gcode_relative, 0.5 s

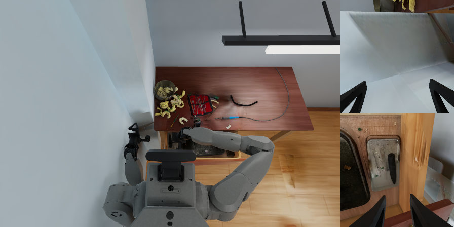R 397 -18 17, 7 32 -95, -1 95 32, 34. L 443 248 126, 92 -1 -39, -39 1 -92, 89. Camera 5 -11 1278, 43 2 -90, 2 -100 -2

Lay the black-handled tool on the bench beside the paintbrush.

T1 G91 G1 X1.5 Y6.9 Z-64.7 A1.2 B-0.4 C2.9 S34.7
T2 G91 G1 X0.0 Y0.0 Z0.0 A0.0 B0.0 C0.0 S89.1
